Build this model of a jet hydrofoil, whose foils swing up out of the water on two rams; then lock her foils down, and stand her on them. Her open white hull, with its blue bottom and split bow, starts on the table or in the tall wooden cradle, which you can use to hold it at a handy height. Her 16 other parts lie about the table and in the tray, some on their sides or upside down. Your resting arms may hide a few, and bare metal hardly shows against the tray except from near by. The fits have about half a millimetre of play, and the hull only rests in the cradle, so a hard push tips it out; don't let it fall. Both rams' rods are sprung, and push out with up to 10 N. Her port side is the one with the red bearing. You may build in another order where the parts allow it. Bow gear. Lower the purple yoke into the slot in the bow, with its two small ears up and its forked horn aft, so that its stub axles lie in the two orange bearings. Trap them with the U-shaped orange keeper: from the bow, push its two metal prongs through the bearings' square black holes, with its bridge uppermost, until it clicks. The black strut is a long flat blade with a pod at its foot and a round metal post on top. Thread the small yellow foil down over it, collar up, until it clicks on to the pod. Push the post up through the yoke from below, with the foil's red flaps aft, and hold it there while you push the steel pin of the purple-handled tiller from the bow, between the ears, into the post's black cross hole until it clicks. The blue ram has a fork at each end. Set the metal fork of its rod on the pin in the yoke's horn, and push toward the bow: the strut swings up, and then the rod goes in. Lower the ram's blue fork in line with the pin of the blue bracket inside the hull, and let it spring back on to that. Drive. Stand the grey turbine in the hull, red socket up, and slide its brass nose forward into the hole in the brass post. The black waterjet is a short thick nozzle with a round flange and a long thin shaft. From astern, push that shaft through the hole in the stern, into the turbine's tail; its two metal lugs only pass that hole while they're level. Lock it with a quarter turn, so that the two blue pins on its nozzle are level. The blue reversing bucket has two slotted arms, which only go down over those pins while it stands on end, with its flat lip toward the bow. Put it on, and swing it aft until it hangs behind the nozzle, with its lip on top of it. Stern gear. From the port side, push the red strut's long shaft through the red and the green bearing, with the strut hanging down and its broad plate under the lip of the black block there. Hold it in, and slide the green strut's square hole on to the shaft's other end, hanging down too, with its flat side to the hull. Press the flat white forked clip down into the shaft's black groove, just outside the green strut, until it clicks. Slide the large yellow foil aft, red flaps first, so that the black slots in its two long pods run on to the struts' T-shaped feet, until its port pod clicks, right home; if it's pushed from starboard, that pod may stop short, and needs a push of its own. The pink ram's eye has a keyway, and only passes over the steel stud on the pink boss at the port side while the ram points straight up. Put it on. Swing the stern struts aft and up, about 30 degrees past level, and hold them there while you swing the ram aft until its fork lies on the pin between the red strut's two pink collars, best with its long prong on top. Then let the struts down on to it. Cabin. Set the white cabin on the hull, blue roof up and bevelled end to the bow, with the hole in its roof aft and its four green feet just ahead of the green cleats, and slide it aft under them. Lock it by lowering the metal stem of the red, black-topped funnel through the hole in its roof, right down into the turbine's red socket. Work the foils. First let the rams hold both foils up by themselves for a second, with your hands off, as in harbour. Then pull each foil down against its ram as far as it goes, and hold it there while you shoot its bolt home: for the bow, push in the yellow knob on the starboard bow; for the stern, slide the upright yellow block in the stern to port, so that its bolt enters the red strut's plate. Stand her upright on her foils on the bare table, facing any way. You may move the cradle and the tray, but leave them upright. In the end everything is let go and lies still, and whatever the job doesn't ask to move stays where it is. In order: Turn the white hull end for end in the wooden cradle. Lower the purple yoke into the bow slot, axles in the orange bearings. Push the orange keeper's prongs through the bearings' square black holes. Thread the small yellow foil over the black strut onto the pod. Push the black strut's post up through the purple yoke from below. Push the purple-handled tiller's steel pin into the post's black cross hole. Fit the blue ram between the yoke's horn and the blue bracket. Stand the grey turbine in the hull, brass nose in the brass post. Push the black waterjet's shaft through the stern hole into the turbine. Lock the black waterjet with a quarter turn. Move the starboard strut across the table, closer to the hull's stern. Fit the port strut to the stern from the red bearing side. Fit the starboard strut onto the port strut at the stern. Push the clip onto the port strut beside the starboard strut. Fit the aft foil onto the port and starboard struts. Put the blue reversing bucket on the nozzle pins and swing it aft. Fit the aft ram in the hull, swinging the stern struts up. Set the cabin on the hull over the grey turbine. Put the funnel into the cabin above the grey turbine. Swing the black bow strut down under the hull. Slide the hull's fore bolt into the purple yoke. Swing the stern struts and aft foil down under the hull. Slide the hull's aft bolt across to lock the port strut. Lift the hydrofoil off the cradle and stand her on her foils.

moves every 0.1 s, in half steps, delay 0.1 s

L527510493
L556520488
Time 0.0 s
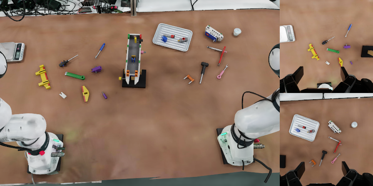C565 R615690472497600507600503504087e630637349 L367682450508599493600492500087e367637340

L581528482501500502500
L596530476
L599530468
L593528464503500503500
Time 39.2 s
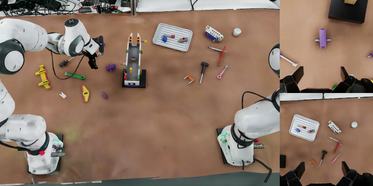C565 R615690472497600507600503504087e630637349 L431784436516599499514497401087e377645356

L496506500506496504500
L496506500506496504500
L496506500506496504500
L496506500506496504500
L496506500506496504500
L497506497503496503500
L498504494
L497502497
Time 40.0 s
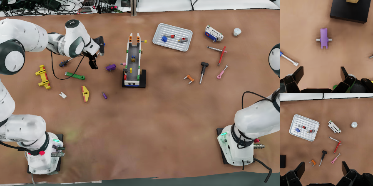C565 R615690472497600507600503504087e630637349 L431784436515599501515499401087e377645356

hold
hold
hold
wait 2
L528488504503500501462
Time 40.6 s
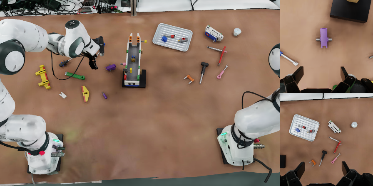C565 R615690472497600507600503504087e630637349 L431785436514599501515499401087e377645356

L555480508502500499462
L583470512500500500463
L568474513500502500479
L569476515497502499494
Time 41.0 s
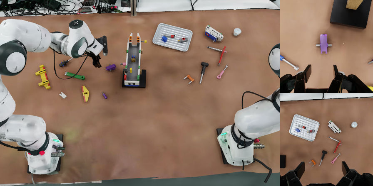C565 R615690472497600507600503504087e630637349 L438782437514599503516501401052e379646355

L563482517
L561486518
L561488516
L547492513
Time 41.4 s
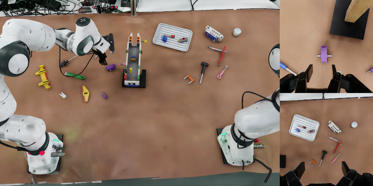C565 R615690472497600507600503504087e630637349 L447779438515599504515502401049e382646356

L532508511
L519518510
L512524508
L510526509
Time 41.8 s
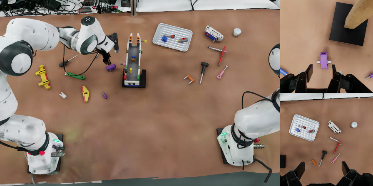C565 R615690472497600507600503504087e630637349 L452779439515599504515501401049e383648358

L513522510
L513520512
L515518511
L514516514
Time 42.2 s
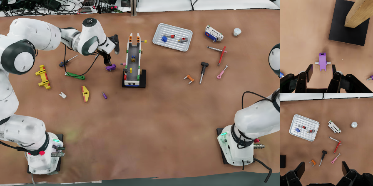C565 R615690472497600507600503504087e630637349 L452783438514599502515500401049e384650360

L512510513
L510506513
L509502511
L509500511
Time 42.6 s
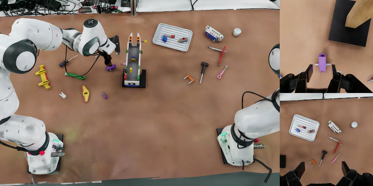C565 R615690472497600507600503504087e630637349 L453784438514599502515500401049e384651361

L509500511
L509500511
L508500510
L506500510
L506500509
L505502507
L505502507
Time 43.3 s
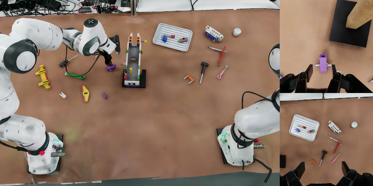C565 R615690472497600507600503504087e630637349 L454784439515599502515500401049e385651362

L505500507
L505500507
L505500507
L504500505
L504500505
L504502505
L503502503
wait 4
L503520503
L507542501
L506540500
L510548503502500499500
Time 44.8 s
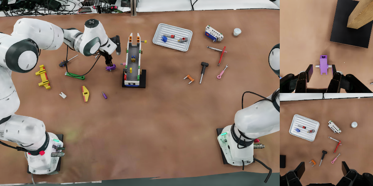C565 R615690472497600507600503504087e630637349 L454787440514599502515500401049e385653363

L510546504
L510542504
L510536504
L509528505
